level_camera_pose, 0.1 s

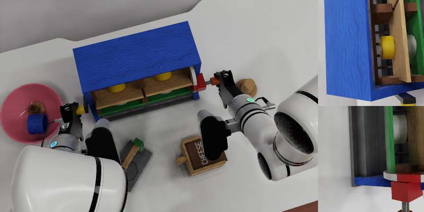R 141 851 324, -19 70 68, -18 -71 68, 18. L -185 823 240, -6 71 70, 19 70 -69, 18. Camera 947, 0 96 29, 100 0 0
R535713331481570568482429568018 L454706310494571570519570431018

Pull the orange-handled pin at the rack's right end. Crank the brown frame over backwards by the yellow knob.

R535713331481571568482429568014 L453704313494571571519570431015
